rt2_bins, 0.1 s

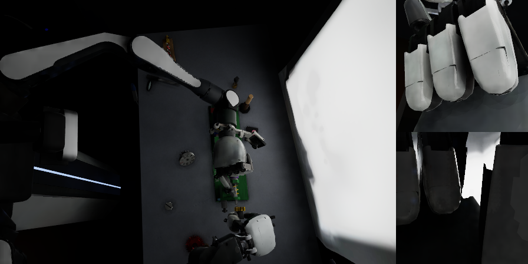R 485 -185 114, -5 67 -74, -98 9 15, 17, tips 34 94 68, 35 49 73, 22 72 5, 35 72 -11, 50 70 -24. L 482 -71 145, -24 -51 -83, -23 -79 56, 90, tips 28 -131 75, 34 -14 79, 19 -71 12, 34 -70 -2, 41 -78 -26. Camera 358 -130 866, 3 29 -96, 99 -11 0

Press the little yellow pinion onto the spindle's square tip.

0 129 129 128 128 127 128 255 128 128 128 128 128 128 128 128 128 128 128 128 128 128 128 128 128 128 128 128 128 1 128 128 128 128 128 128 128 128 128 128 128 128 128 128 128
